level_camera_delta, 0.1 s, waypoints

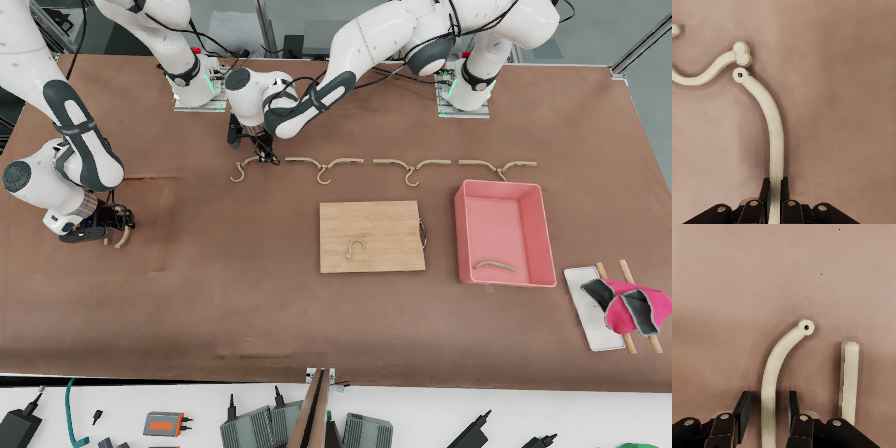R -693 918 301, 0 100 0, -98 0 -17, 35. L -234 917 560, 0 100 0, 3 0 100, 11. Camera 932, 0 95 32, 100 0 0

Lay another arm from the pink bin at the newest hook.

R500498501501499500465 L500500500500500500530
